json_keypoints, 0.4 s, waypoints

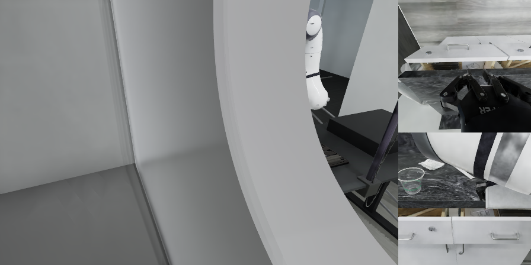R 500 -16 29, 32 4 -95, -3 100 3, 39. Camera 842 876 685, -30 -82 -49, -94 35 0
{"arm": {"points": [461.8, -19.8, 142.5, 501.3, -45.3, 28.2, 499.4, 14.1, 29.7]}}

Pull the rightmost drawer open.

{"arm": {"points": [484.7, -27.3, 78.6, 527.2, -55.1, -34.1, 524.5, 4.5, -34.1]}}
